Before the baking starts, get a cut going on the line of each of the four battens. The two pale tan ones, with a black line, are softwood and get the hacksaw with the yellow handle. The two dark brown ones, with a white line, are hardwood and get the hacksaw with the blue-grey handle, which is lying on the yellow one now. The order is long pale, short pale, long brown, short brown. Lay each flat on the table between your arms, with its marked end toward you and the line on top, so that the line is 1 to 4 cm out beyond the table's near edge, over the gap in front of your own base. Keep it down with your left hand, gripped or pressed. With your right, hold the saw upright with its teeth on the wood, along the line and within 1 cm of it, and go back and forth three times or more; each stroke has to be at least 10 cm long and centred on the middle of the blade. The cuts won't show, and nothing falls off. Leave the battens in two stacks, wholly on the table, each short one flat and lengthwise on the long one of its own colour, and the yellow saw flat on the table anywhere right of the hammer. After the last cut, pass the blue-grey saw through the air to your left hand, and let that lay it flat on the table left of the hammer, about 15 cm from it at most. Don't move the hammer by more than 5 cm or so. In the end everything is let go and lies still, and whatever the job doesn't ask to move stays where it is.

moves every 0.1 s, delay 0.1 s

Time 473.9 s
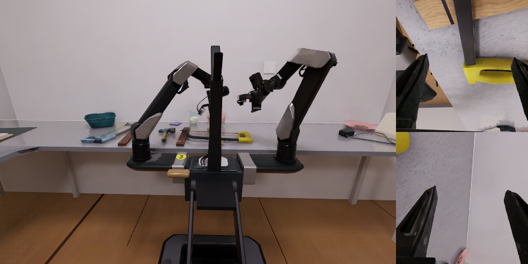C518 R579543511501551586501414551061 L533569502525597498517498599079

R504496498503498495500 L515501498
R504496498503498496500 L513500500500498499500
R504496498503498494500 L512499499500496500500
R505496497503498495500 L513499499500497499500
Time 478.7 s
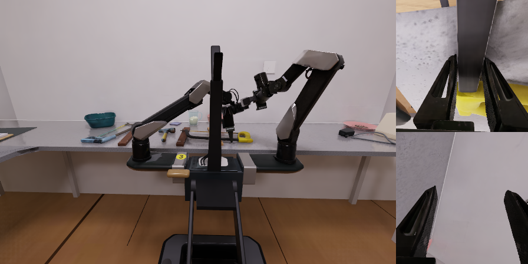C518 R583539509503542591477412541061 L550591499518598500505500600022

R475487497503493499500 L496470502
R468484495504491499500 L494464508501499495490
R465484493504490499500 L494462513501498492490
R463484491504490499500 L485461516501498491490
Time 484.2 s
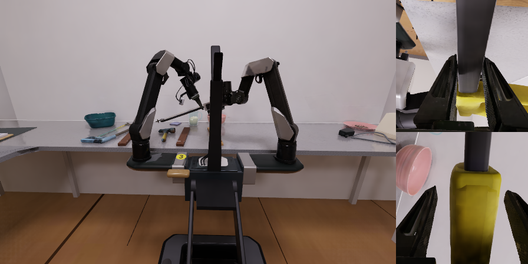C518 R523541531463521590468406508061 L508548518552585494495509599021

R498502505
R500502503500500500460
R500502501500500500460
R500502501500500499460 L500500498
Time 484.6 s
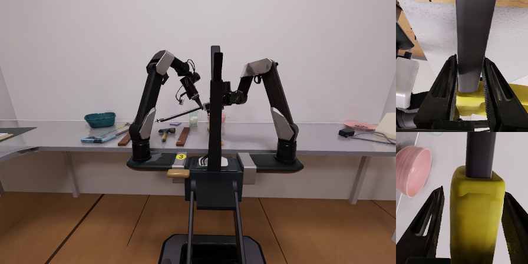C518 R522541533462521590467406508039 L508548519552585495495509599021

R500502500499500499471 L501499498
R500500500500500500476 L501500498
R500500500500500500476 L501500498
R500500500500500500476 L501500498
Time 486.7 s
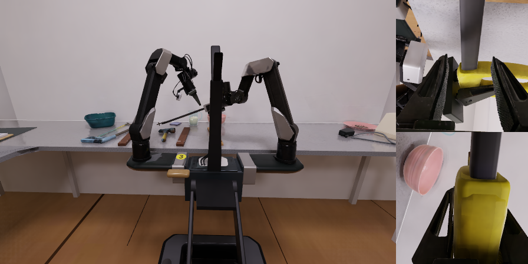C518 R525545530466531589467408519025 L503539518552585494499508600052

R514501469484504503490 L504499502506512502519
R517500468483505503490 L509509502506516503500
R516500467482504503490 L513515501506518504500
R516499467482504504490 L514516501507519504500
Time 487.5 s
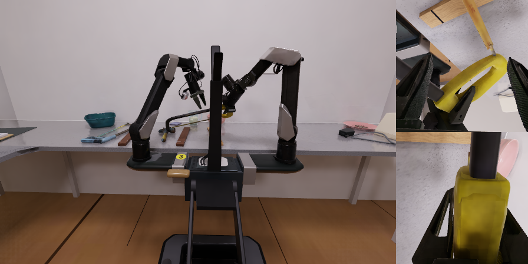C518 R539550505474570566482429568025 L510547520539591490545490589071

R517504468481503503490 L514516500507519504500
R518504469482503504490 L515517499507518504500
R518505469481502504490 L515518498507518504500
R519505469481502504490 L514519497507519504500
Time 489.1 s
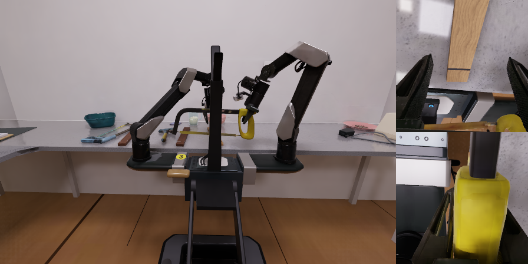C518 R558556470461592503502497600025 L526569518517599499596484521071

R504504492495499499490 L504505498502505501500
R503503494496499499490 L504505498502505501500
R503503496 L505507499502506501500
R503503496 L505508498502507502500
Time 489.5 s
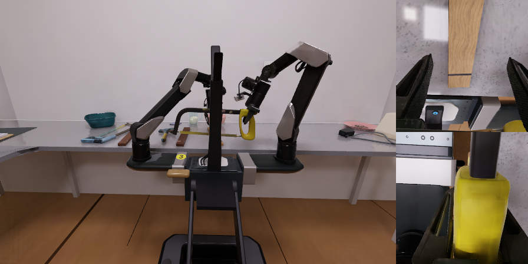C518 R559556469460592501502499600025 L527571518515599501598485514071

R502503496 L503506498501504501500
R502503496 L502502498
R502503497
R501502498
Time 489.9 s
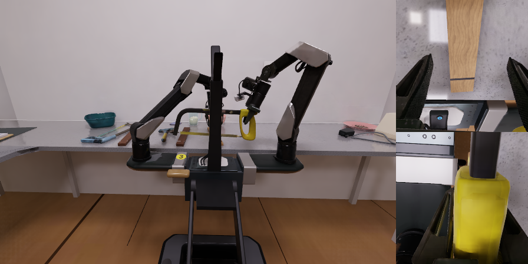C518 R559556468461592500502500600025 L528573518514599501599486510071

L501498500
L501498500
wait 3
L501506499499501502500
L501512498498501503500
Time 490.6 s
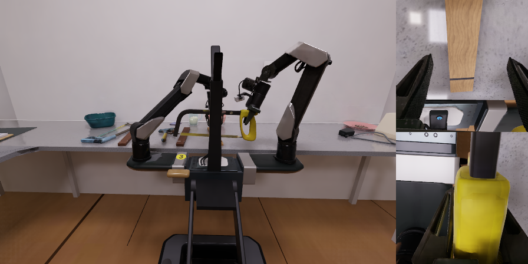C518 R559557468461592499501501600025 L528573518514599501599486510071

L501525496496500505500
L499533494495500508500
L500527495496500506500
L501522497497500504500
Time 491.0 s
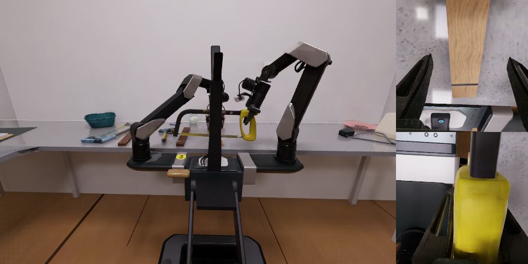C518 R559557468461592499501501600025 L528580516508600497599493509071

L500519499498500503500
L500517499499499503500
L499516499498499503500
L499514499498500503500
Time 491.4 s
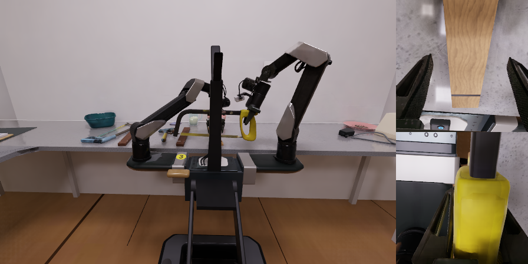C518 R559557468461592499501501600025 L529587516504600494599497509071

L499509500
L499508500
L499508500
L498510500
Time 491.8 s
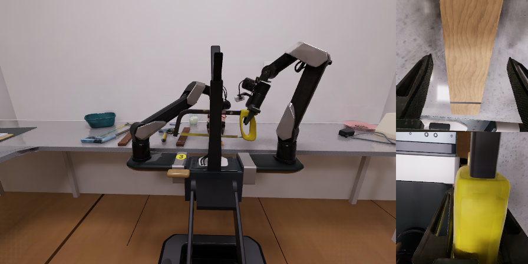C518 R559557468461592499501501600025 L529590515503600493600498509071

L498509500499500502500
L499506500
L500503501500499500460
L499504500500499501460
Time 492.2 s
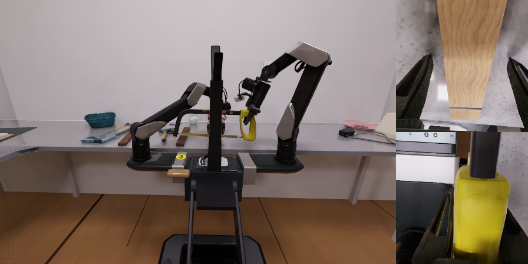C518 R559557468461592499501501600025 L529592515502600493600499509064

L498502500500500501460
L499501501500500500460
L499500501500500500460
L499501500500500501460
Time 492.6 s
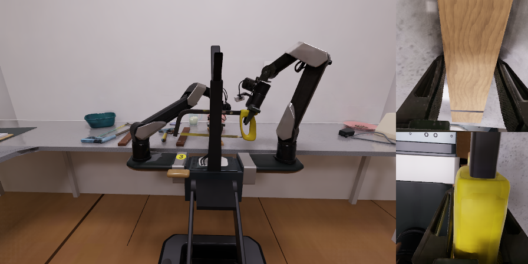C518 R559557468461592499501501600025 L529593515501600492600499509044

hold
hold
hold
hold
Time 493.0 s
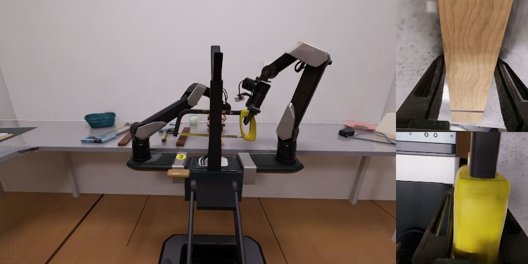C518 R559557468461592499501501600025 L528593515501600492600500509044

L499496500
L498491499
L495490495
L492488492
L486488487500501499490
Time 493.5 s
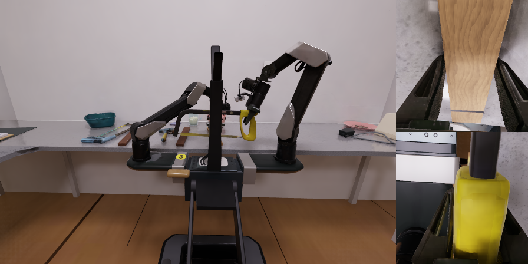C518 R559557468461592499501501600025 L527592514500600492600501509044

L483491483500502499490
L478494477500503500490
L475495475500504500490
L473496473499504500490
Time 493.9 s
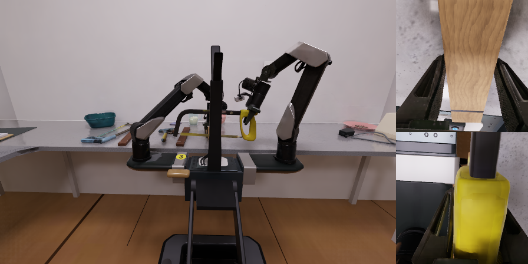C518 R559557468461592499501501600025 L520590508500600492600500507044

L472497473
R500502500 L472498473500503500490
R500503500 L475499475500503500490
R500503500500500499490 L483499482
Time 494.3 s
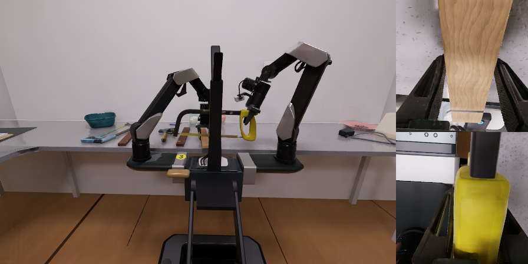C518 R559557468461592499501501600025 L509590497500600492600501503044

R501505500500500498490 L486501486500502500490
R501506500500499497490 L488502488
R501507499 L489501489500502499490
R500506499500499498490 L491501491
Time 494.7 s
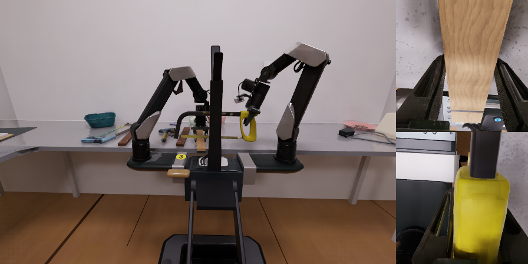C518 R560558468463593499501502600025 L504591492499600492600501501044

R501504499 L495499495
R500505499 L497501496
R501506499501500498490 L497502496
R501507499 L496503495
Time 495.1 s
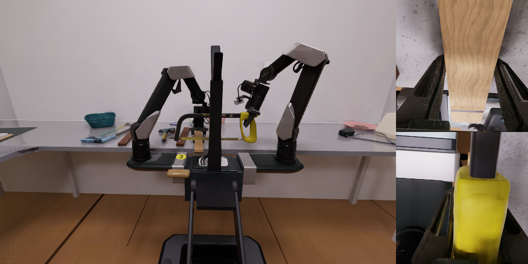C518 R560560468465594499501501600025 L502592490500600492600500500044

R501506499500499498490 L496503495500501500490
R500505499500499498490 L499503497
R501505499 L499504497
R500504499 L499503497
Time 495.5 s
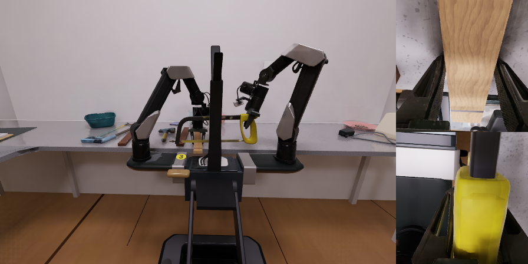C518 R560562467467595499500501600025 L501593490500600493600500500044

R500502499 L499502497
R500501500 L500502498
L499502498
L499502498
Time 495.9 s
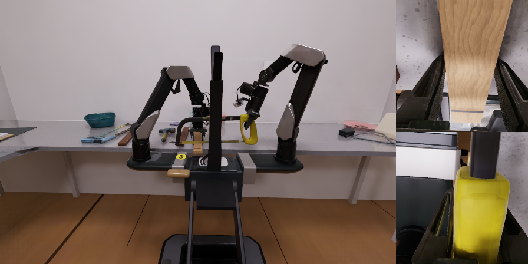C518 R560562467468595499500501600025 L501593490501600493600499500044

L499502498
L500502498
L500502498
L499502498
R501505501500500498490 L499501498
R501509502500500497490 L500501498
R501510501499500497490 L500502498
R501509500499500497490 L499502498
R502509501499500496490 L499502498
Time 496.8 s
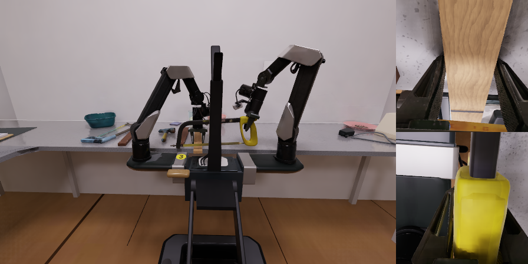C518 R561565468471596499500501600025 L501593490501600493600499500044

R502509501500499495490 L499501498
R501506500500500497490 L499501498
R504506498499500496490 L499502498
R505507498499500495490 L499502498
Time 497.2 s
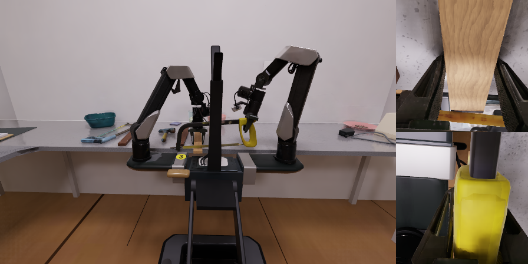C518 R560567468473596500500500600025 L501593490501600493600499500044

R505506498499500496490 L499501498
R505504497499500497490 L499502498
R504503498 L499502498
R504503498499500497490 L499501498
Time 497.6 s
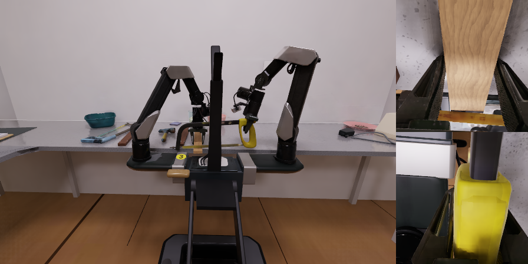C518 R560568469475597500500500600025 L501593490501600493600499500044

R504503498 L499501498
R504502498 L499502498
R502501498 L499502498
R502501499 L499501498
R502501499 L500501498
